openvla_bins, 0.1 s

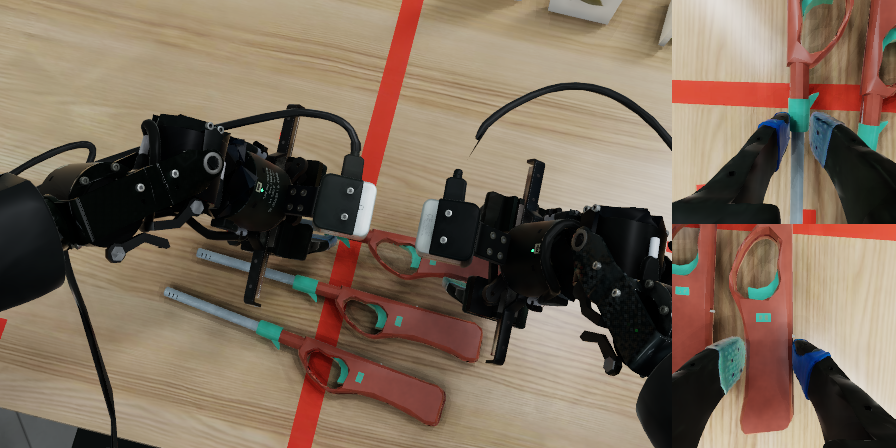R 104 33 895, -48 6 88, 22 -96 19, 29. L -6 4 905, 53 24 81, -21 97 -15, 13. Camera 902, 0 -29 -96

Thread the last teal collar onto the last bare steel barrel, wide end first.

130 128 128 127 129 127 49 127 127 128 128 126 128 73
